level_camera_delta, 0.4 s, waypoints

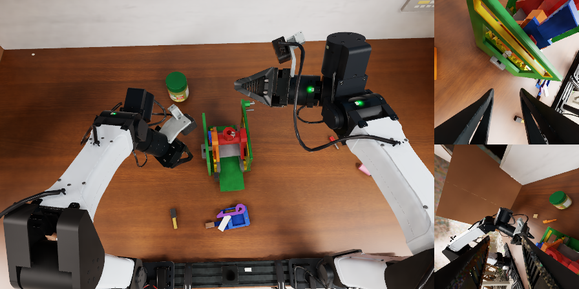R 48 456 299, -96 20 19, 26 86 44, 50. L -92 676 236, 53 84 5, 64 -36 -68, 40. Camera 785, -1 93 36, 100 1 0

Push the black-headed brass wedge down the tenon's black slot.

R500500500500500500501 L478497473478470525501
